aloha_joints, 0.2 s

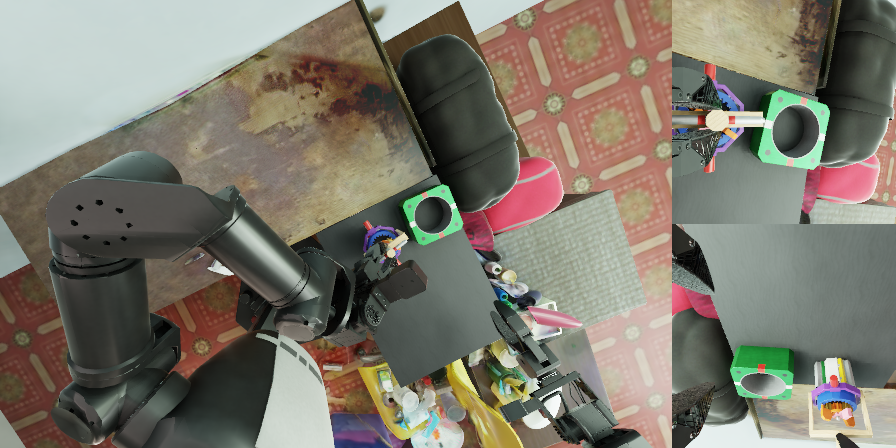R joints 72 -112 -58 -71 29 -66 1, 469 -302 150, 23 68 -70, 22 66 72, 85. L joints 65 152 62 -133 154 -14 67, 397 -8 169, 51 -11 -86, -18 -98 2, 18. Camera 416 173 819, -8 -7 -99, 66 -75 0
[1.131, 2.650, 1.081, -2.326, 2.688, -0.247, 1.177, 0.19, 1.252, -1.961, -1.018, -1.230, 0.510, -1.147, 0.020, 0.92]

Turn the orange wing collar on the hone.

[1.135, 2.582, 1.069, -2.352, 2.663, -0.240, 1.118, 0.00, 1.252, -1.961, -1.018, -1.230, 0.510, -1.147, 0.020, 0.92]
